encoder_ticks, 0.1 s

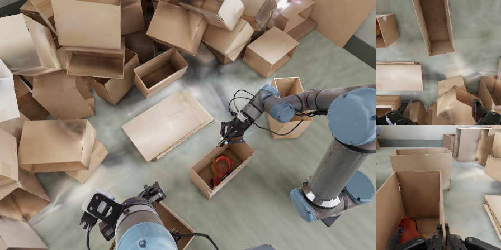R joints 69 -73 129 -115 -39 53, 440 -83 155, -3 84 -54, 100 3 0, 4. L joints 71 -127 112 -104 -81 -15, 377 334 526, 50 -1 -86, 2 100 0, 88. Camera 207 290 1127, 36 -29 -89, -62 -78 0
2838,1217,3519,735,1606,2653,4,2855,605,3324,869,1128,1874,88

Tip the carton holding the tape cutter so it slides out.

2840,1213,3517,742,1606,2649,0,2855,605,3324,869,1128,1875,88
